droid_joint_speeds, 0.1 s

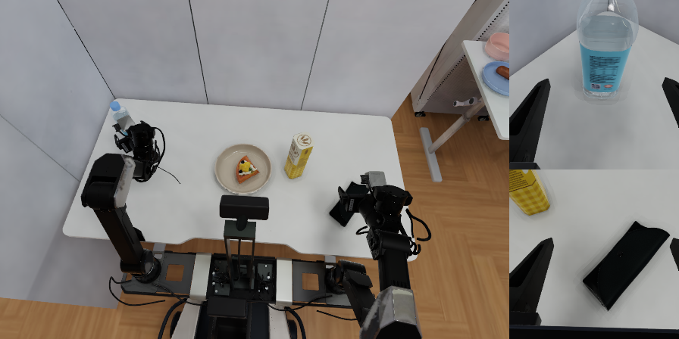R joints -8 54 -46 27 11 -7, 215 -326 187, 81 6 -58, 8 -100 0, 96. L joints 0 106 -42 -44 38 -16, 431 431 113, 72 62 -30, 65 -76 1, 96. Camera -147 -25 952, 47 1 -88, 5 -100 2

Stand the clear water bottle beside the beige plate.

[0.00, 0.00, 0.00, 0.00, 0.00, 0.00, 0.00, 0.02, -0.01, -0.01, 0.01, -0.02, 0.00, 0.00]
